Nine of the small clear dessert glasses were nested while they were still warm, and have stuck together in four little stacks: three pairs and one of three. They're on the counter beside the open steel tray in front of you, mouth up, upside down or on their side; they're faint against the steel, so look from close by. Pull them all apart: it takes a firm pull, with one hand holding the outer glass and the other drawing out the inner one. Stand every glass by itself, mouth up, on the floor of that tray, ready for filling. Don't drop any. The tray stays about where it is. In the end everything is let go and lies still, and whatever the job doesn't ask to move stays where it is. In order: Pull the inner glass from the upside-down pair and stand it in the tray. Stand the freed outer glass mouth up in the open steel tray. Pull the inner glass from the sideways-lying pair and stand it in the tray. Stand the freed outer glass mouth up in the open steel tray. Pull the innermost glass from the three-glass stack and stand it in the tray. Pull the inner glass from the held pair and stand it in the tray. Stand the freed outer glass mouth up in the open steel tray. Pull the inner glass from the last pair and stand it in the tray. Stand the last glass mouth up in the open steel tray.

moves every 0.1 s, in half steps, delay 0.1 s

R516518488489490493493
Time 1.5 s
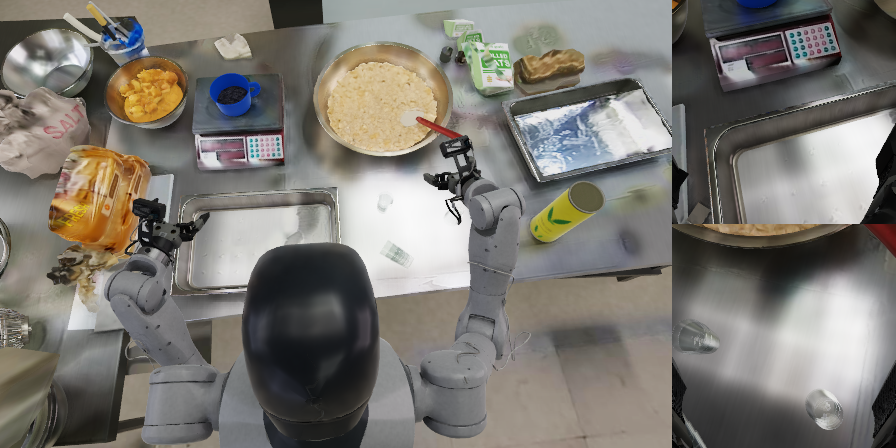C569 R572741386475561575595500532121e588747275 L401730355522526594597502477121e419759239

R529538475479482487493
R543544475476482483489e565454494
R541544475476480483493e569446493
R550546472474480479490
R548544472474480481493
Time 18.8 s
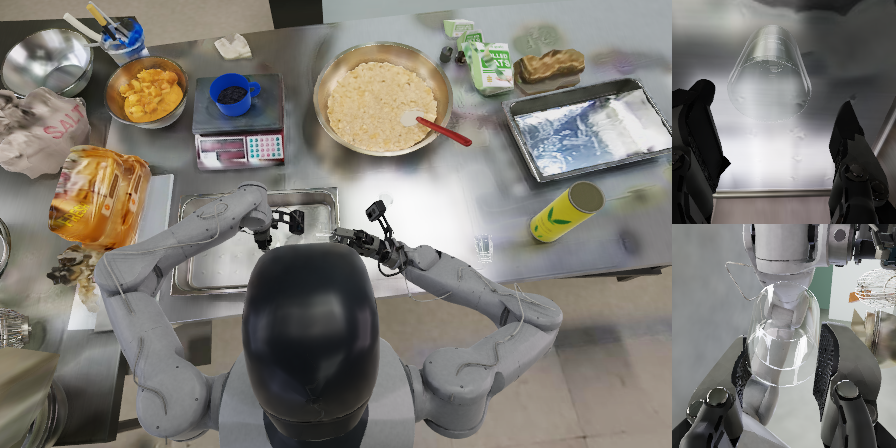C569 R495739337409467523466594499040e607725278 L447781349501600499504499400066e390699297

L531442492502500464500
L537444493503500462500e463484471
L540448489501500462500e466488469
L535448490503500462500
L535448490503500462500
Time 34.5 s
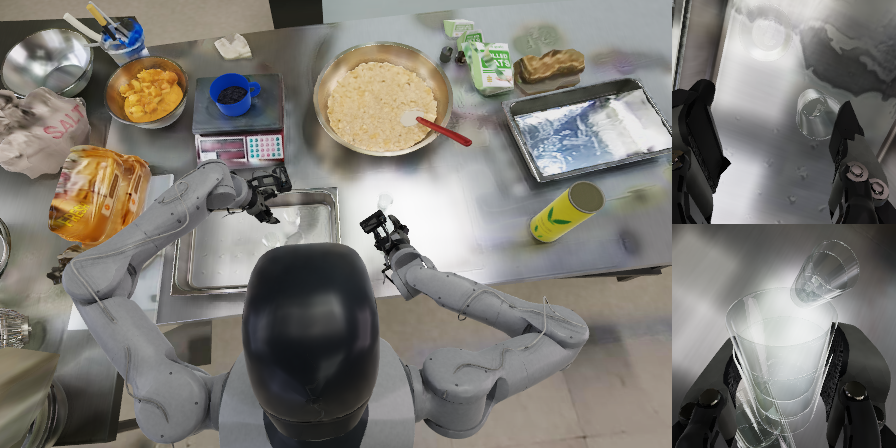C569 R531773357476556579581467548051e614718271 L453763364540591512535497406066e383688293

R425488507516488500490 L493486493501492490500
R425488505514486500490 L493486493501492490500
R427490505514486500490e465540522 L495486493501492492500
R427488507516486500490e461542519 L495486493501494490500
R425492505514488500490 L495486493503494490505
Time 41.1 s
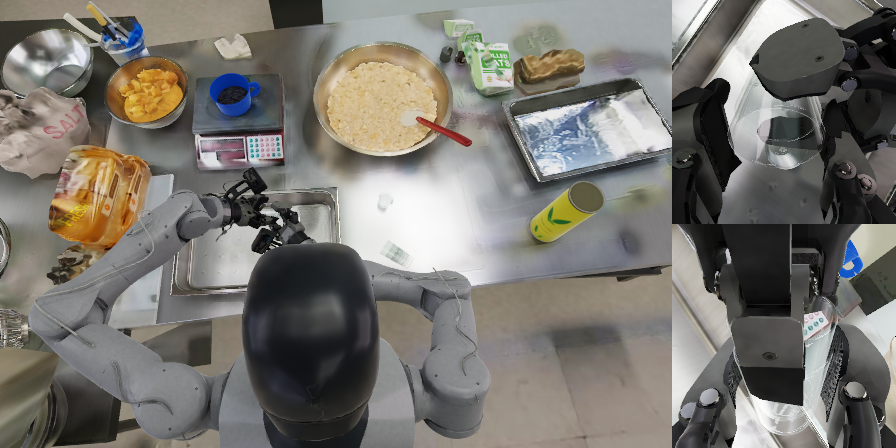C569 R450759363436507576552431550051e566741296 L452756360564571531557485419051e369693275

R511510509 L481480494
R517514512 L467466488
R520520517499506496490 L454452484
R528530522497508494490 L465466492
R509512505 L490488499
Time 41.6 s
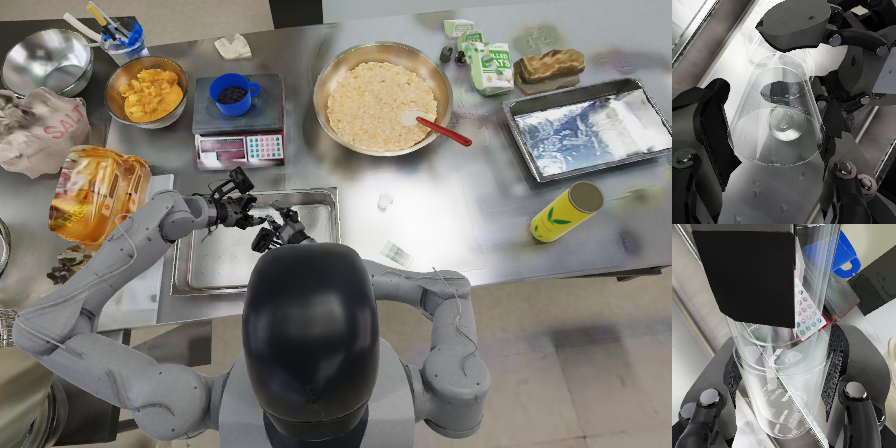C569 R451760365437508577552430549051e566741296 L445750357563571531557485419051e366690271

R498504498
R498504498
R500506498
R500506498
R498504498
R499504496
R499504496
R500506498
R500506498
R500506498
R500504498
R500504498
R500504498
R498504498
R498504498
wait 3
L481512494494502513490
L459524487489504527490
L449528488486504531490
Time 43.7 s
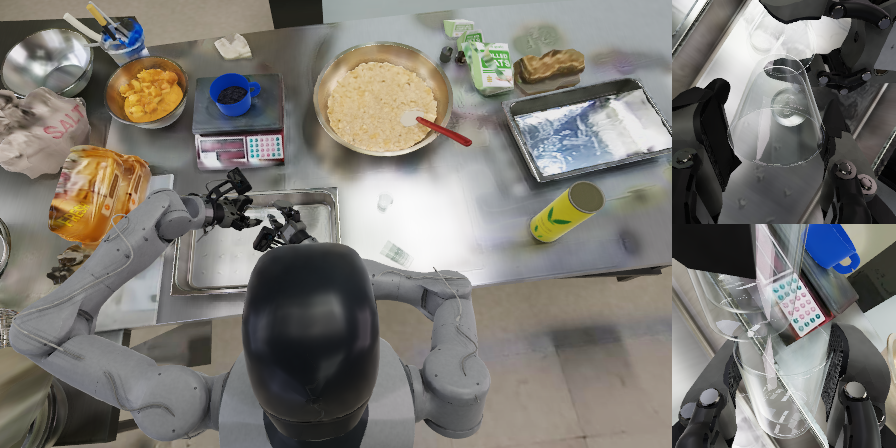C569 R452760365437508578552430549051e566741296 L440752355556578527557487419051e366689271

L447534489486506532490
L447536489486506534490
L447536489485506536490
L447536489487506537490
L447536487487504537490
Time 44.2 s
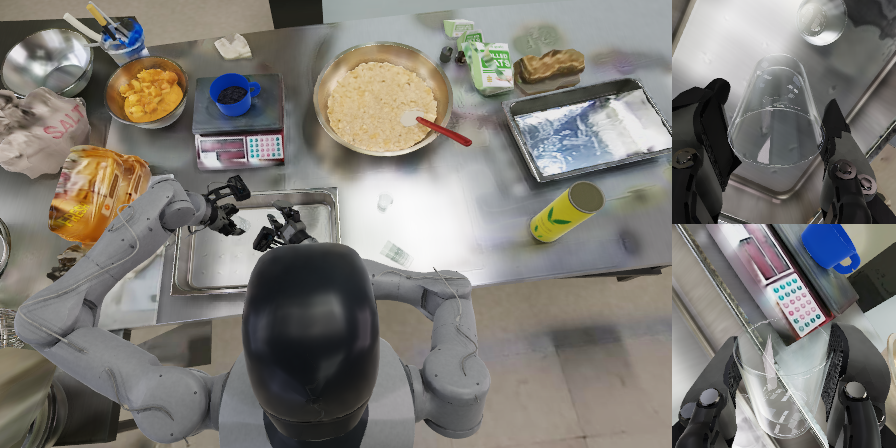C569 R452760365437508578552430549051e566741296 L427760352532594514556493417051e369688275

L449538488486504534490
L451540490486506534490e520508533
L459548491488506531490
L469556490489504523490
L481564492493502511490
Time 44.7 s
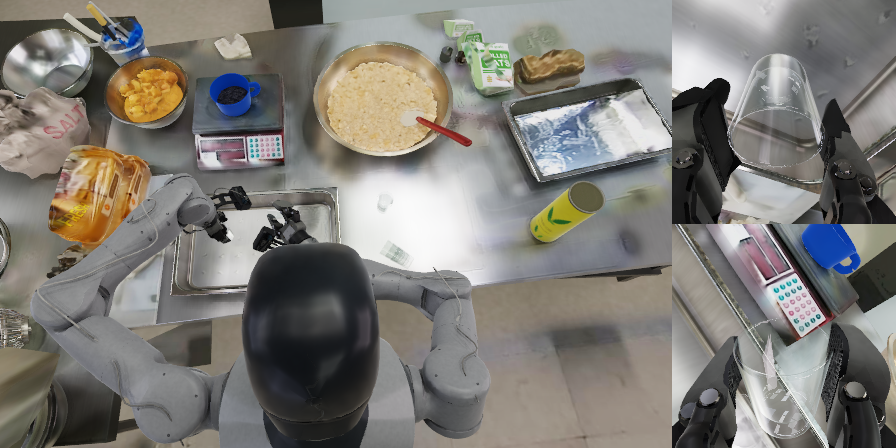C569 R452760365437508578552430549051e566741296 L414772349502600501553500415051e373689282

L491564495
L497546496
L499538496
L500536500
L500536498
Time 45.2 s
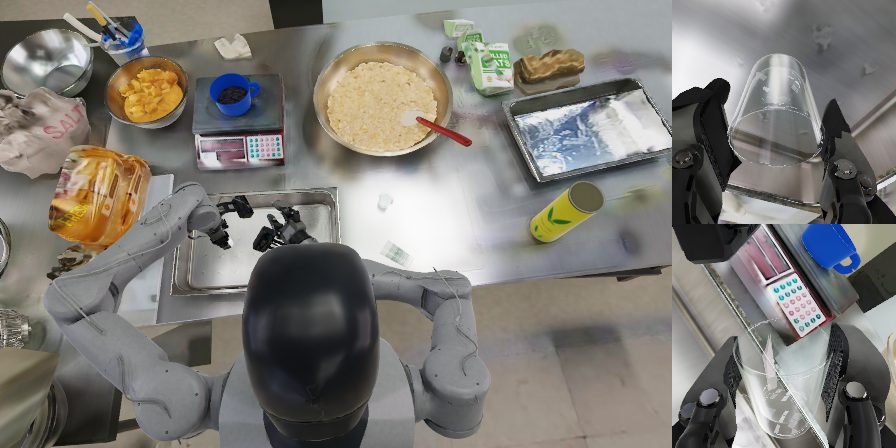C569 R452760365437508578552430549051e566741296 L413783348500600500553500415051e375692284

L500530498
L500524498
L500518498
L500516500
L500516500
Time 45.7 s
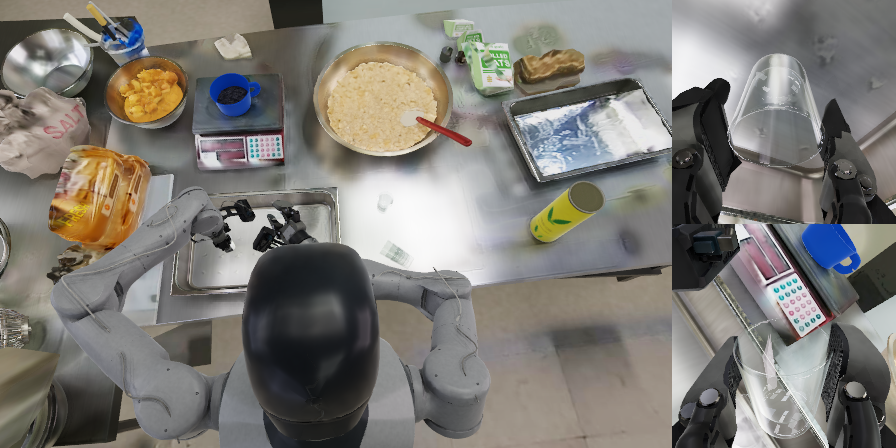C569 R452760365437508578552430549051e566741296 L413788348500600500553499415051e376695285

L500518500
L500518500
L500512498
L500506498500500502516
L502504500500500502516
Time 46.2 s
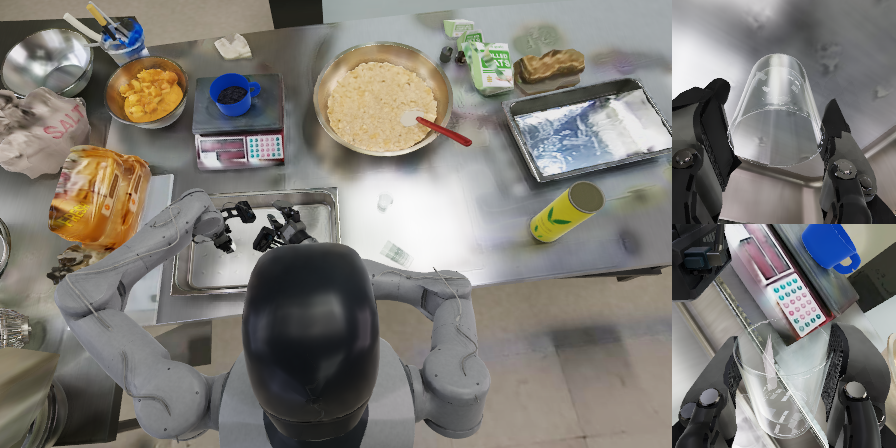C569 R452760365437508578552430549051e566741296 L413791348500600500553500415051e376696286

L502504498500500500514
hold
hold
hold
hold
hold
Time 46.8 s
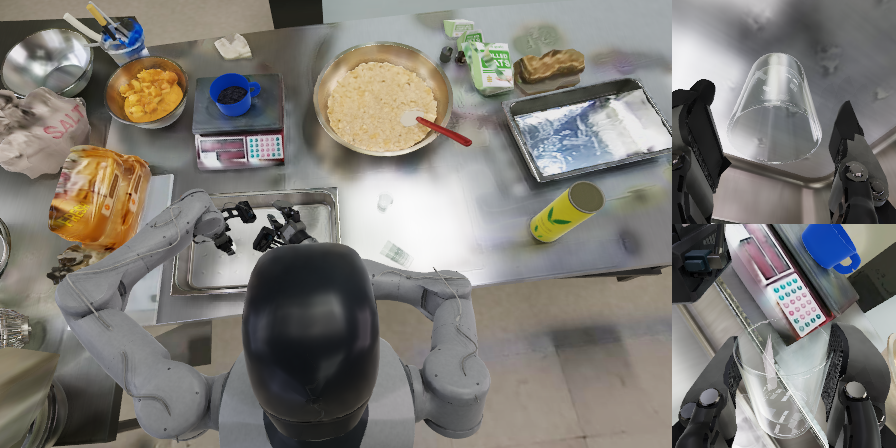C569 R452760365437508578552430549051e566741296 L413791348500600500553500415065e376695285

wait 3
L500456502
L500414502
L518408514507498489500
L536428519511498479500
L544448516509498473500
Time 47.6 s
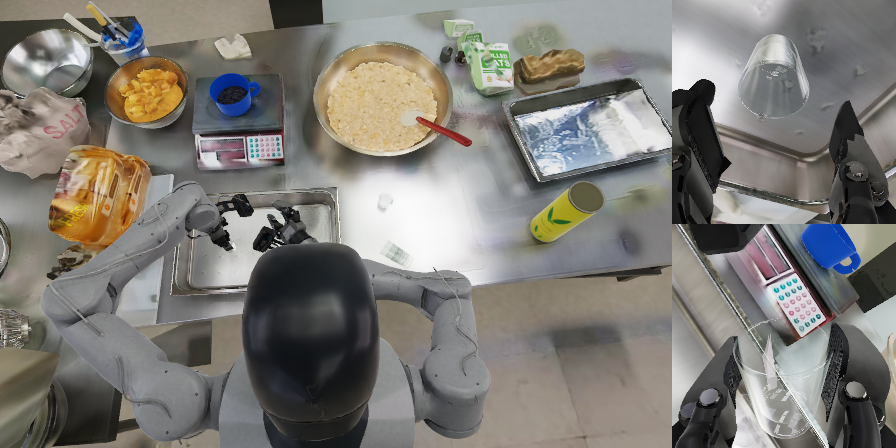C569 R452760365437508578552430549051e566741296 L415778348505600501554498416065e374691283

L550456518512496469500
L552460519512496467500
L552460517512496467500
L551462514512496469500
L551464514510496469500
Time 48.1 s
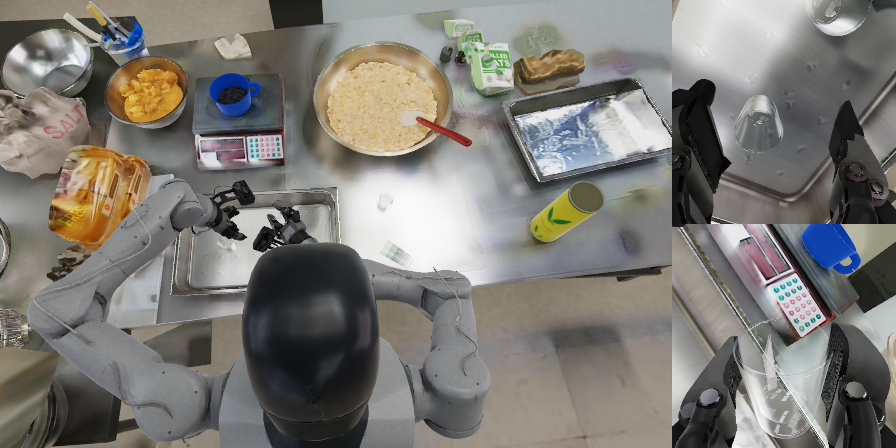C569 R452760365437508578552430549051e566741296 L429767353532594512555492417065e370691278

L551464514510498469505
L551464514512498469505
L551464514512496469500e494520487
L551464514510496469500e495522489
L553474515508496471500
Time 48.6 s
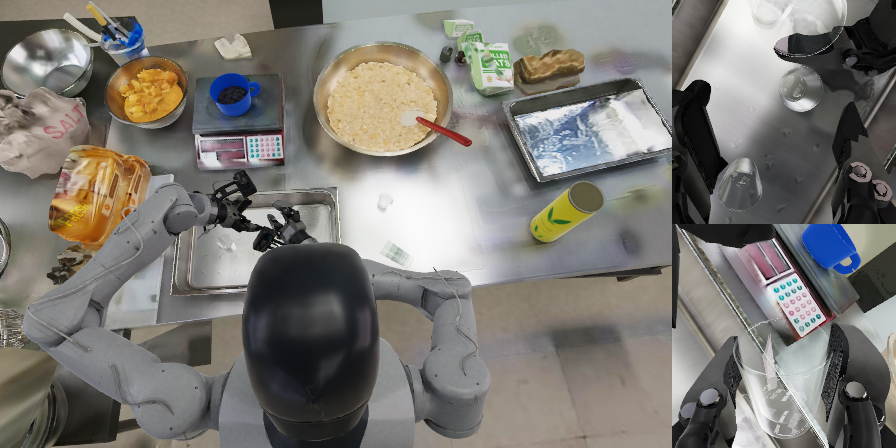C569 R452760365437508578552430549051e566741296 L442758357557579523554485417070e368693275

L549486514507498477500
L533496508504500486500
L521510507
L517516508
L519518506
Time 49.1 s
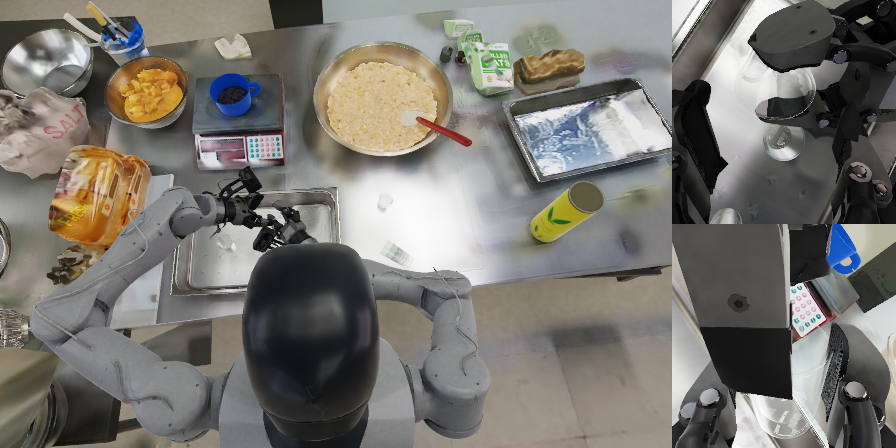C569 R452760365437508578552430549051e566741296 L452756360567569527553481417070e369696276

L515516506
L511514505
L509510505
L509510505
L509512505
